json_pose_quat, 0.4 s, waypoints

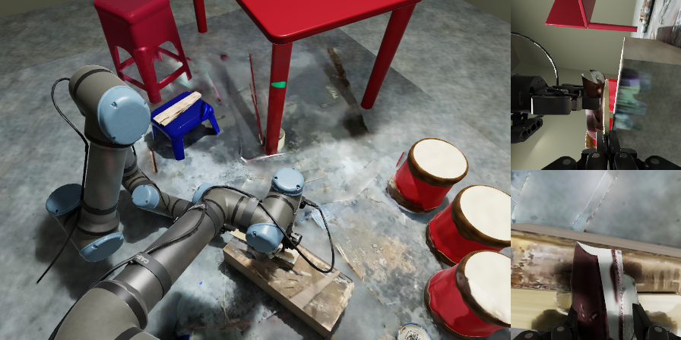R 501 -99 129, -6 -4 -100, 55 -83 1, 51. L 415 27 97, 57 -81 15, -2 -20 -98, 5. Camera 260 -400 1034, 29 51 -81, 87 -49 0
{"right": {"position": [0.501, -0.099, 0.129], "rotation": [0.013, 0.957, 0.287, -0.034], "gripper": 0.051}, "left": {"position": [0.415, 0.027, 0.097], "rotation": [0.180, -0.235, 0.608, -0.737], "gripper": 0.005}}

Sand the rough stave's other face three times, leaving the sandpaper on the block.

{"right": {"position": [0.504, -0.104, 0.129], "gripper": 0.011}, "left": {"rotation": [0.181, -0.236, 0.607, -0.737], "gripper": 0.000}}
